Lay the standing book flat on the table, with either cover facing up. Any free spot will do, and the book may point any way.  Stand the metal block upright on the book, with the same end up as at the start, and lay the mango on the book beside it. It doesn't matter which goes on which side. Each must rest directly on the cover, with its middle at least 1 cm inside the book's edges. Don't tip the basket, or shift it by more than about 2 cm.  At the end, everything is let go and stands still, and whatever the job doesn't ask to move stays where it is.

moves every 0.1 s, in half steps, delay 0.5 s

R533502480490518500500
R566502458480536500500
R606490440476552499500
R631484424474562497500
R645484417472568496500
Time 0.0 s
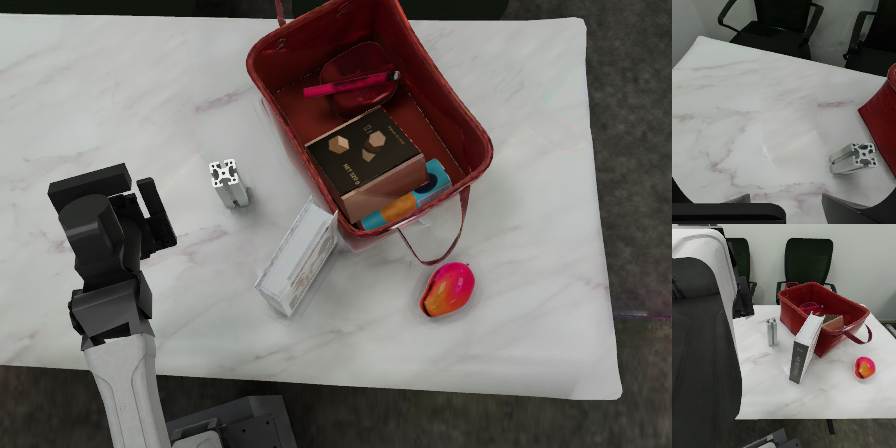C577 R426748310481567572596499527072

R648488413470568498500
R644500415465570501500
R638512413465570503500
R619526418464566507500
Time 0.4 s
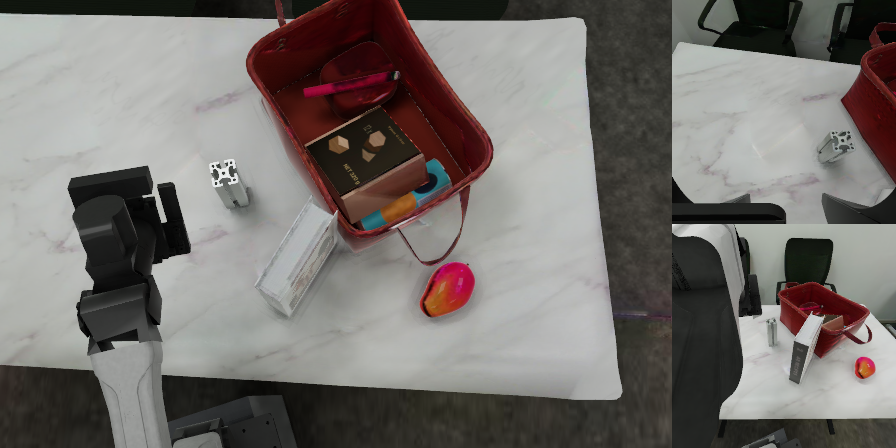C577 R435744307490569572599501512072

R607538424464560509500
R578550455469540510500
R557554481478522510500
R526546493482508507500
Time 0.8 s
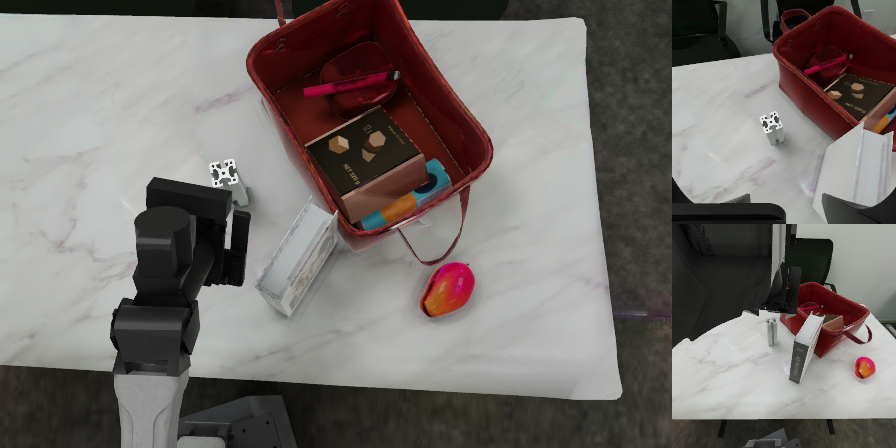C577 R459737299516572568597501476072

R509540496486502507500
R500536498487498505500
R500536498487498505500
R500534498487498505500
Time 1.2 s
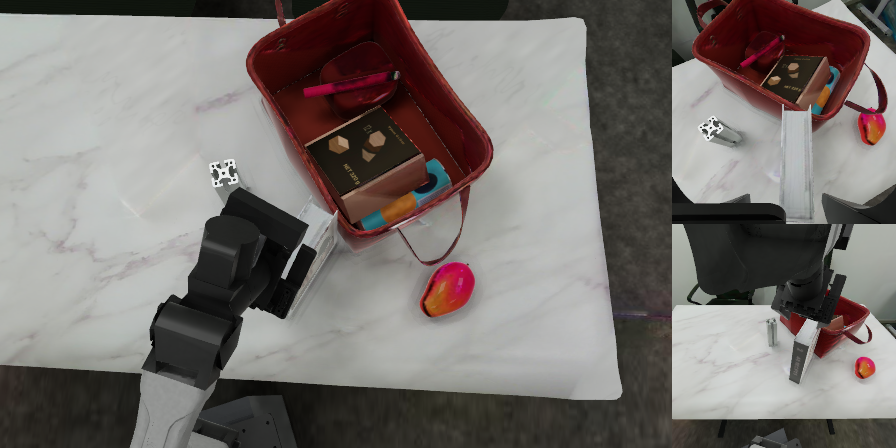C577 R477738291532577555586501449072

R500534498487498505500
R499532496489498506500
R499524494491498504500
R497514495
R498504498
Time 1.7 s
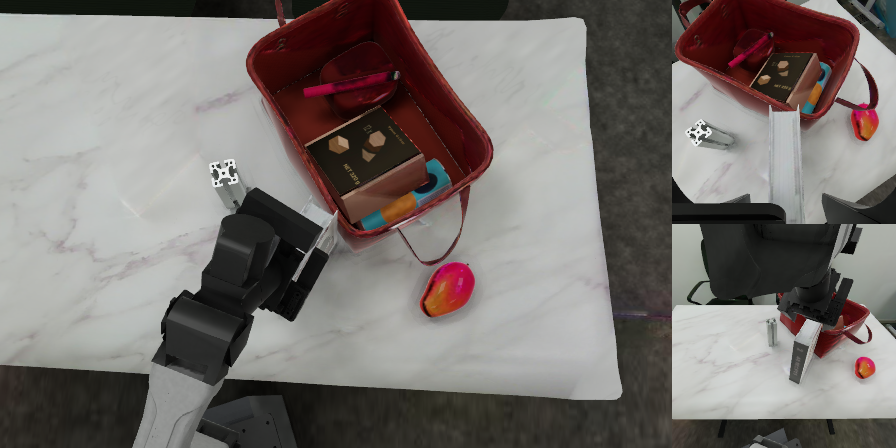C577 R479739291533578553584500446072

R498502498
hold
hold
hold
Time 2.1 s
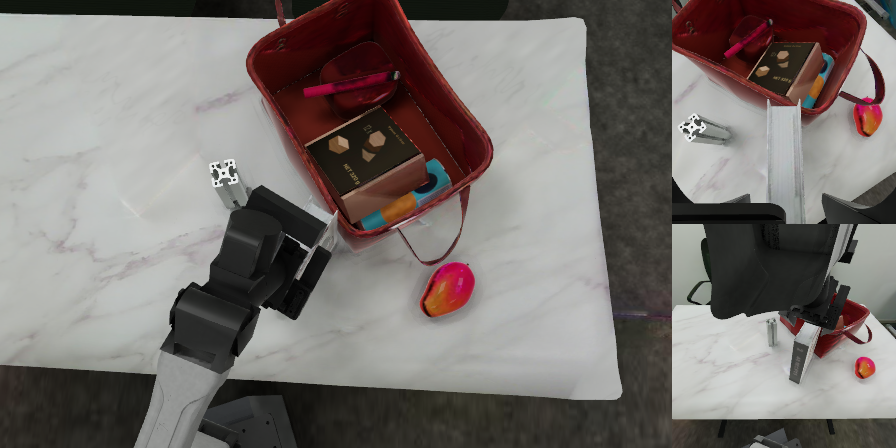C577 R479742291531581549585500447072

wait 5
R513518525505500497500
R526536552511498494500
R531550561511496496500
R534548564511496494500
R525530546509500496500
R515518527507502497500
R511504518507502497500
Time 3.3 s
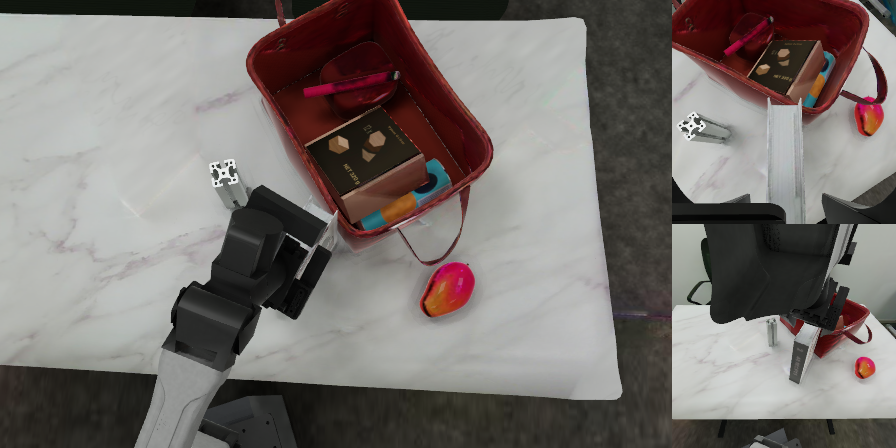C577 R480744291531582548585499447072

R509498516509502498500
R509494516509502498500
R509494516509502496500
R509494516509502496500
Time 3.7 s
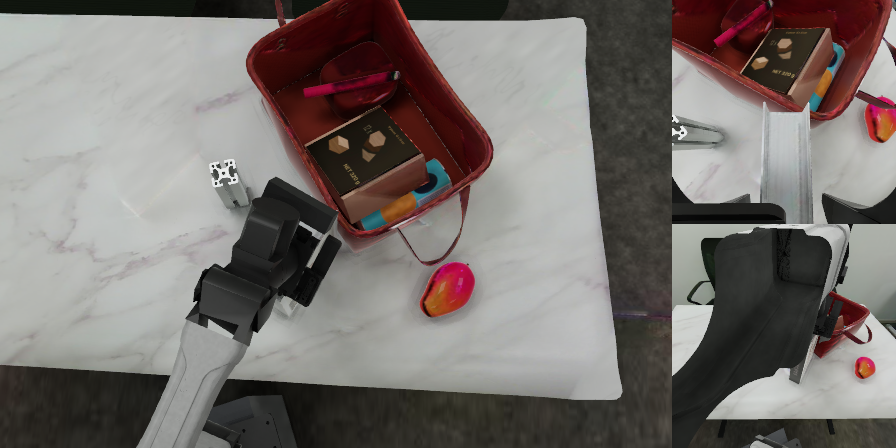C577 R482754296529584546586499448072

R507494518509502498500
R507492514507502497500
R506494511507502497500
R503496507
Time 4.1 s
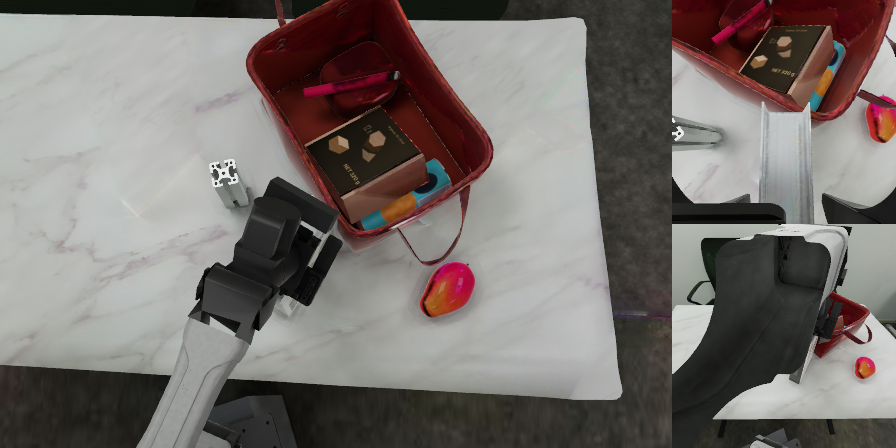C577 R482755296529584546585499448072

R502496502
hold
hold
hold
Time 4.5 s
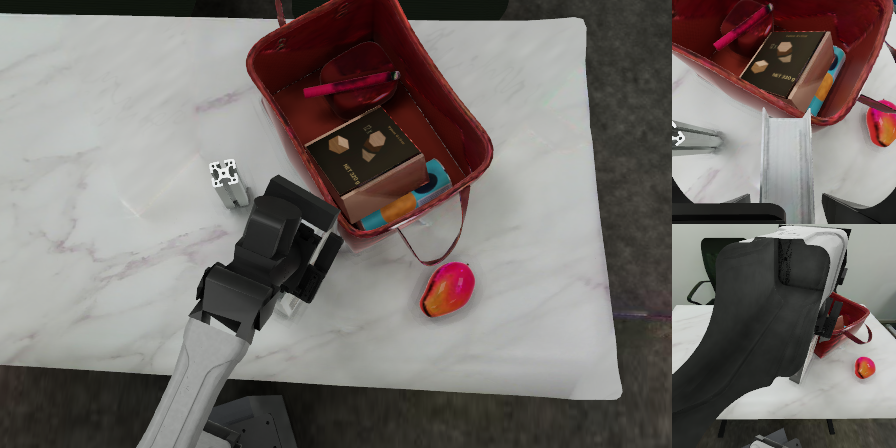C577 R483755297530583548585499448072

hold
hold
hold
hold
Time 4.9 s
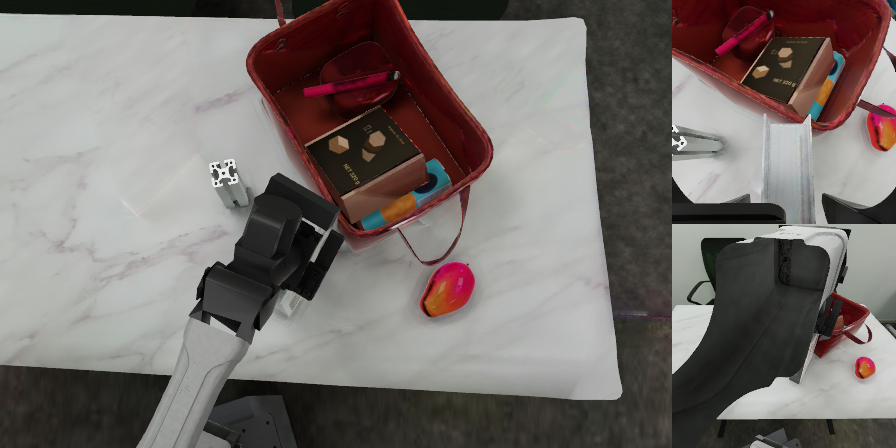C577 R484755298531582549585499448072

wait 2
R498500498500500500460
R498500498500500500460
R498500498500500500460
R498498498500500500461
R498498498500500500465
R498498498500500500466
R500498498500500500466
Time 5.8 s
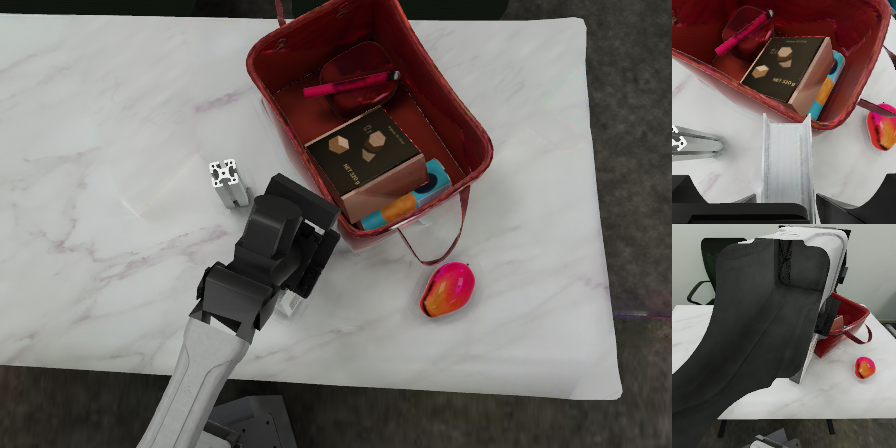C577 R483755298530582549585500448050

R500498498500500500466
R473480484496496509490
R445460471492492519490
R432442464500480533490
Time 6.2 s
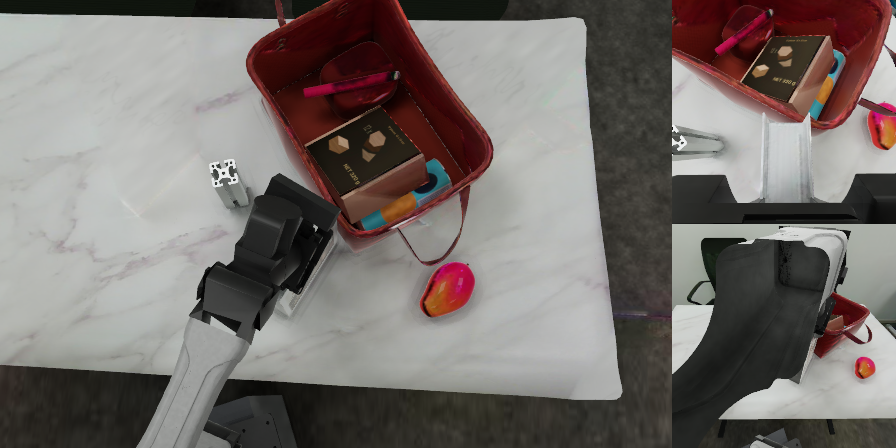C577 R483755298530582549585500447034

R427426467510468543490
R439440478526466552490
R453458482535464558490
R458480487541466561490
R453496489542464564490
R453510491540464567490
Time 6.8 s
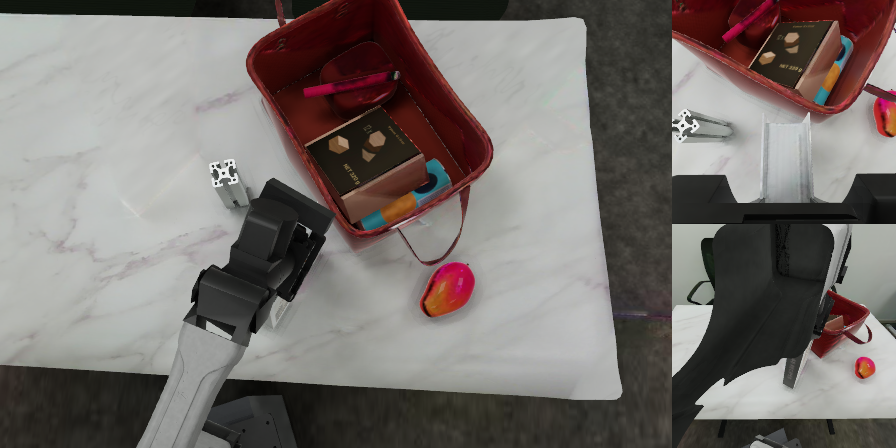C577 R478752294521586547586506450034

R458508494542466568490
R466516497540468567490
R471530500535470570490
R471544500532474572490
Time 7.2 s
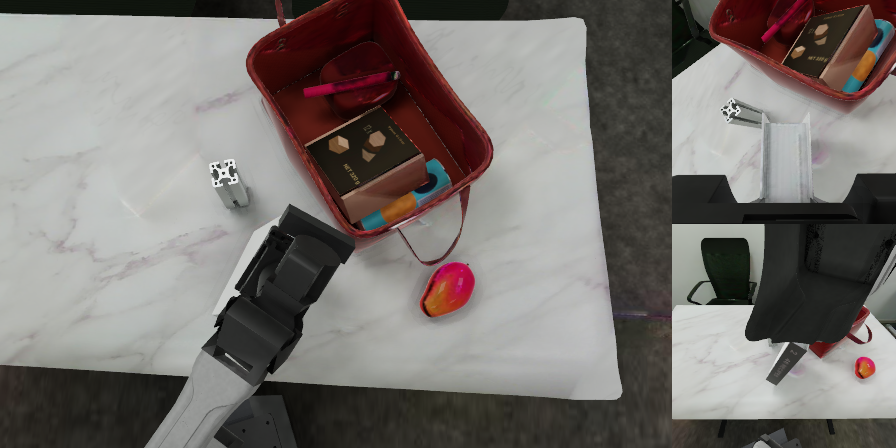C577 R474748290494579560584536460034

R473548501535480570490
R475552501536488566490
R479554504537496560490
R489572512536504542490
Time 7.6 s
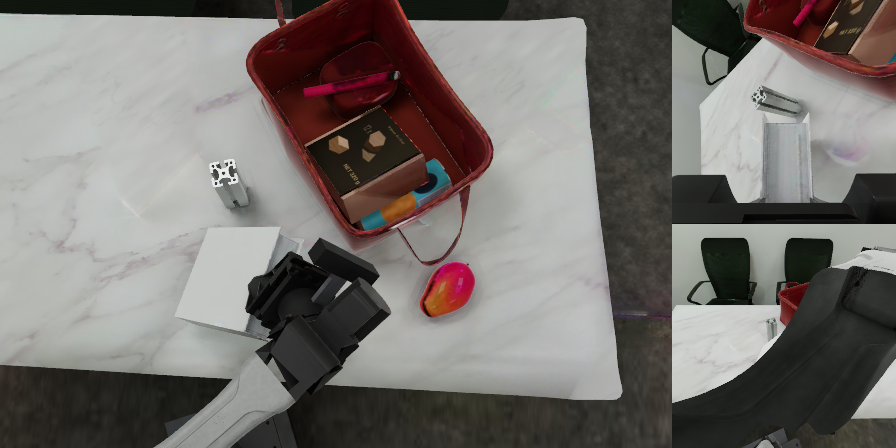C577 R471752286465563569571566475034

R503590517536508524490
R509584518528510512490
R516578520522508502490
R508554510507506504490
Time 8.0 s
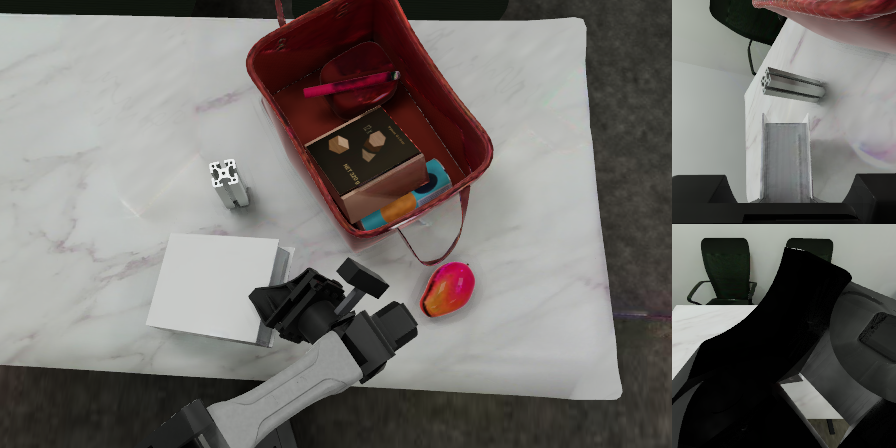C577 R468765285441540570546588489034

R500536502494502511490
R498524500494502509490
R502520502495500507490
R502516500
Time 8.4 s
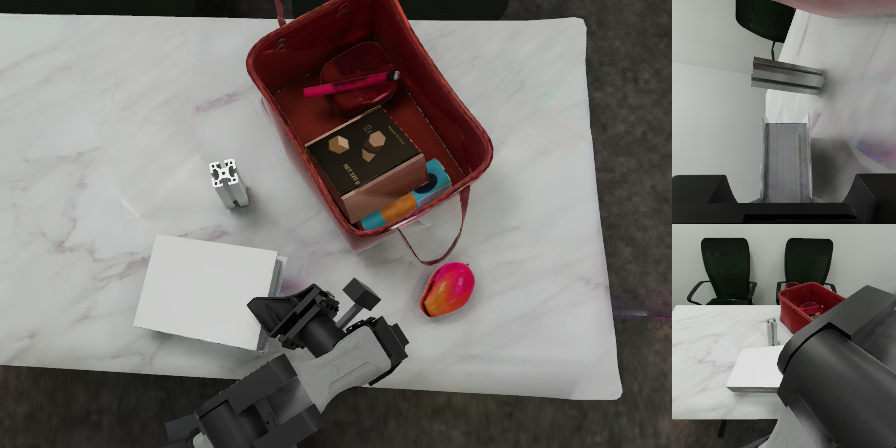C577 R466779284435523573530595497034

R504514503
R504514503
R504512503
R504510503
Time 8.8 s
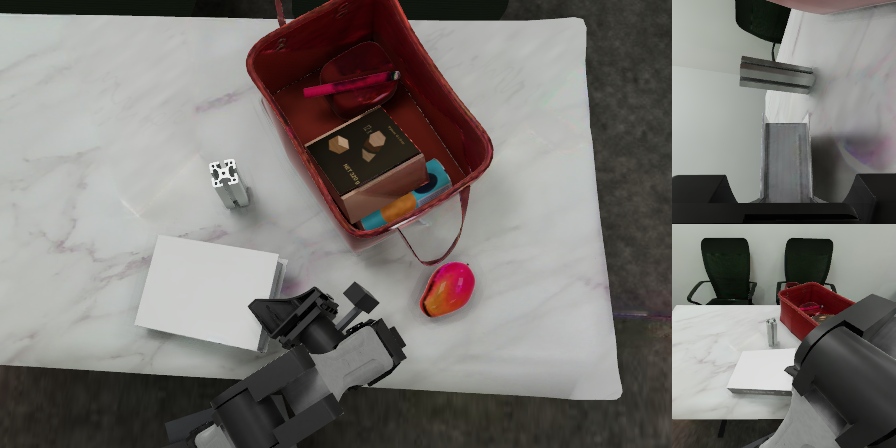C577 R465783284436521573527596496034

R506508501
R506506501
R506504501
R506502501
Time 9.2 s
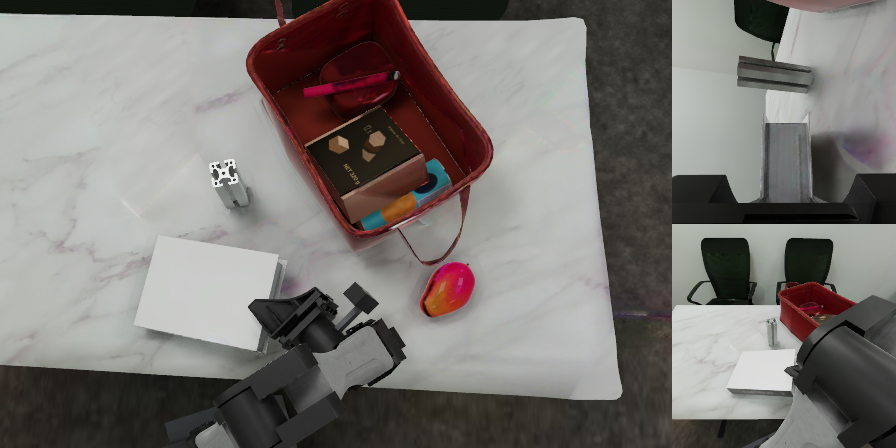C577 R465784284435521573526597495034

R504502501
R504502501
R504502501
hold
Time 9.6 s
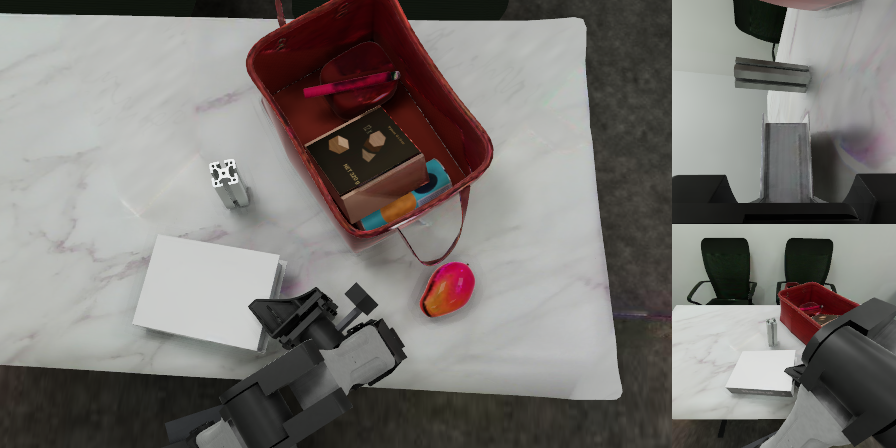C577 R465785284435520573523597494034

hold
hold
hold
R500504498
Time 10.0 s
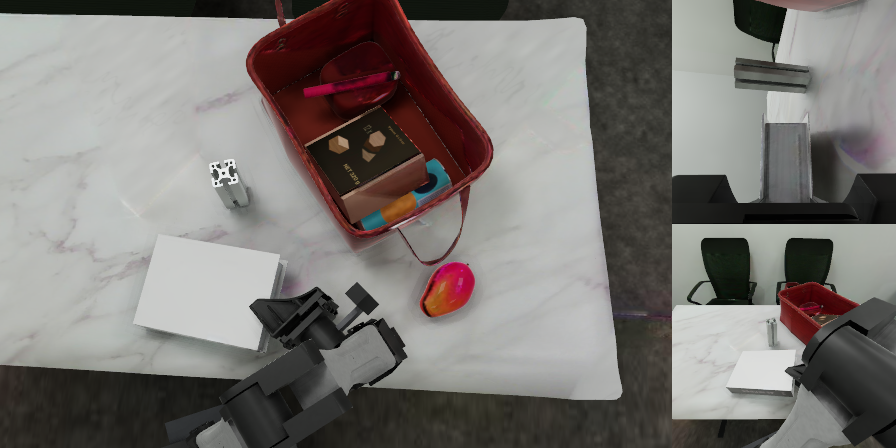C577 R465784285435520573523597494034

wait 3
R500504500503500496540
R500504500502500498540
R502512498493500493538
R502514500485502495518
R502510500481504494500
R498502500481504494500
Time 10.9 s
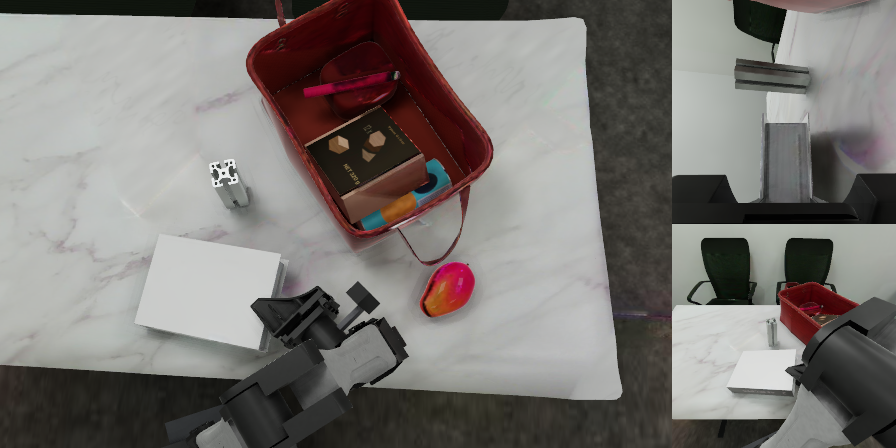C577 R465784285435521573524597494035

R494496499479506494500
R492496498476508495500
R491498496473508493500
R495500497471510492500
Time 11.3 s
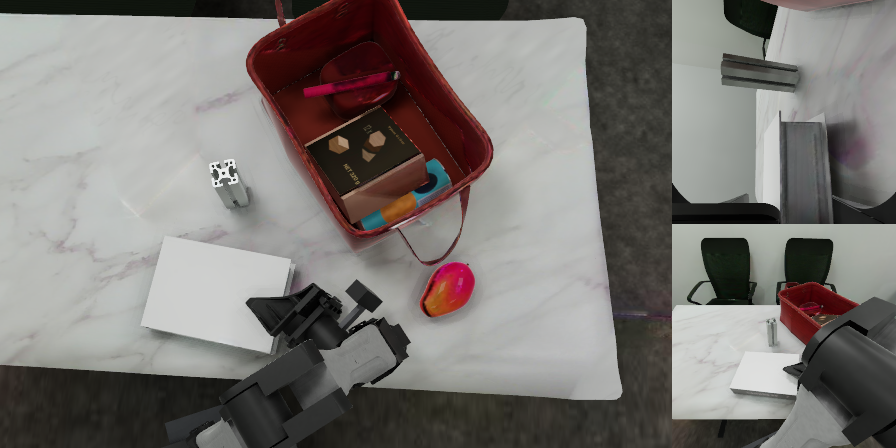C577 R467789284435528571532594492075

R493504486469508490500
R493506476467506491500
R495500452472498498500
R501496433477494504500
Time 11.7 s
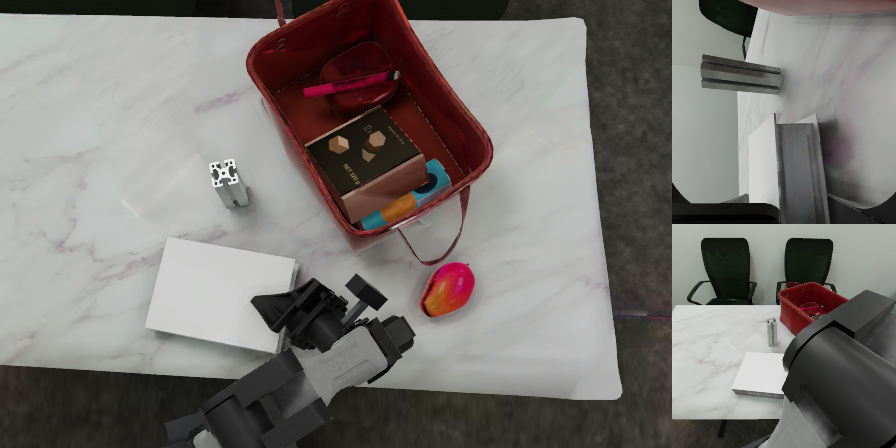C577 R469791285439540569541590484075

R515478425477492502500
R526466424477496504500
R548450444482506496500
R565440462488516489500
